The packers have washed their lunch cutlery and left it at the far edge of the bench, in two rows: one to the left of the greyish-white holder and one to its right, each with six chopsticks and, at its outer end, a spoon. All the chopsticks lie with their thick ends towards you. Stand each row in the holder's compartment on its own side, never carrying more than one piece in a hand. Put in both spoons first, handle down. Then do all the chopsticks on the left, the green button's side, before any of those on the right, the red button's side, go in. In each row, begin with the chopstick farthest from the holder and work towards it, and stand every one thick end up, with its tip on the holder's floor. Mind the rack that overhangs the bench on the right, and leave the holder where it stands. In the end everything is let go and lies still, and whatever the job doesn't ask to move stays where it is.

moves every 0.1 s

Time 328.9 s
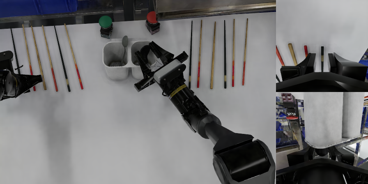C572 R502717356441497581419501441034 L414747338491596526404498473023

hold
hold
R499499500501500500518 L500504499
R499499500501500500518 L500508498
R502495496501500500515 L500512498
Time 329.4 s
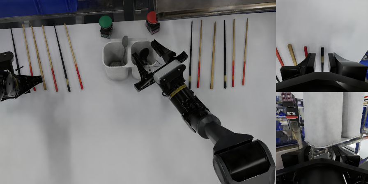C572 R502717356441496580420502441050 L414748338491596526404498473023

R505492493 L500515499
R512484489499501500469 L500516499
R516474486499502500469 L500517499
R534479493493508499482 L500514500
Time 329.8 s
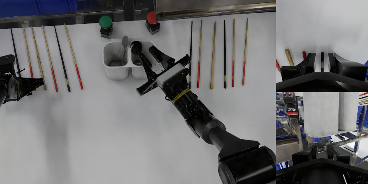C572 R505712351441497581419502441021 L414751338491596526404498473023

R551491502486515497500 L500511500
R568515508475522495500 L500507500
R577533510468527494500 L500506499
R580548508463529493500 L500506498499500500478
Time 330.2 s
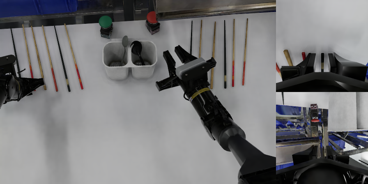C572 R524716353460520589409497459020 L414752338491596527404498473016

R579556505460528492500 L500506498498500500478
R576554501459525492500 L500500498498500500491
R572547499460523492500 L500492497
R570540494460520494500 L503483497499500499500
